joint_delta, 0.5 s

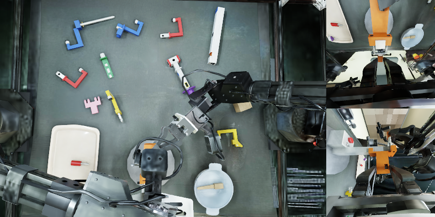R joints -15 16 38 117 73 121, -74 -6 175, -70 71 1, 0 -1 100, 36. L joints -16 28 -37 -13 94 -108, -196 3 213, -22 2 -98, -2 -100 -1, 16. Camera -3 -2 699, 7 -5 -100, 0 -100 5

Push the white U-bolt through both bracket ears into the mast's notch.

R514497504496498497464 L494504492499503494484
